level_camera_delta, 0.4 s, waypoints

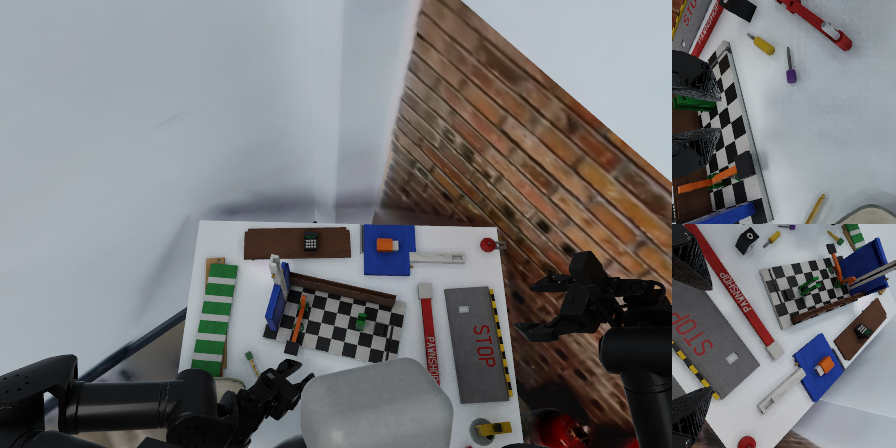R 405 1019 271, -55 81 22, 53 13 84, 92. L -48 1140 156, 39 82 42, -78 5 63, 26. Camera 1248, 2 91 41, 100 -2 0

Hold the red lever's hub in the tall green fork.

R500500500 L527520427508550491502
